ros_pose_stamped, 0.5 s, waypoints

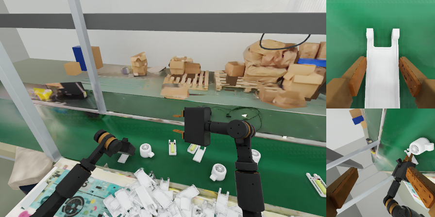R 586 -45 239, 59 72 -36, -51 -1 -86, 56. L 626 210 16, 50 -12 -86, -25 -97 -1, 36. Base. Camera 54 1 654, 84 1 -54, 1 -100 -1
right_pose: {position: {x: 0.5858, y: -0.0451, z: 0.2392}, orientation: {x: -0.706, y: 0.425, z: -0.080, w: 0.562}}
right_gripper: {position: 0.0560}
left_pose: {position: {x: 0.6259, y: 0.2097, z: 0.0163}, orientation: {x: 0.956, y: -0.120, z: 0.265, w: 0.031}}
left_gripper: {position: 0.0363}
base: {forward: 0.0000, left: 0.0000, turn_left: 0.000}

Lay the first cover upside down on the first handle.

right_pose: {position: {x: 0.5877, y: -0.0463, z: 0.2371}, orientation: {x: -0.699, y: 0.428, z: -0.084, w: 0.567}}
right_gripper: {position: 0.0565}
left_pose: {position: {x: 0.6224, y: 0.2071, z: 0.0648}, orientation: {x: 0.962, y: -0.099, z: 0.249, w: 0.053}}
left_gripper: {position: 0.0249}
